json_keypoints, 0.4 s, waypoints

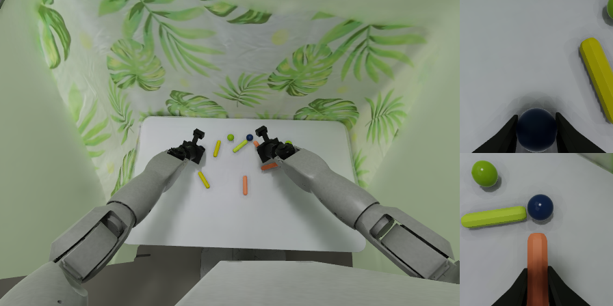R 574 -62 59, 50 34 -80, 54 -84 -2, 18. L 586 212 19, 53 -31 -79, -51 -86 0, 34. Base. Head 0 66. Camera 159 63 984, 39 1 -92, 0 -100 -1
{"right": {"points": [514.1, -102.2, 155.1, 563.8, -46.0, 59.6, 584.2, -77.8, 59.0]}, "left": {"points": [522.8, 249.3, 113.9, 572.2, 189.1, 18.7, 599.7, 235.6, 18.8]}, "base": [0.0, 0.0, 0.000], "head": [0.000, 1.154]}

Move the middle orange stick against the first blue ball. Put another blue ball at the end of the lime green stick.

{"right": {"points": [540.0, -132.2, 151.3, 577.0, -67.7, 55.8, 599.7, -89.1, 55.3]}, "left": {"points": [522.7, 249.6, 113.9, 574.1, 192.9, 18.7, 597.5, 232.4, 18.8]}}
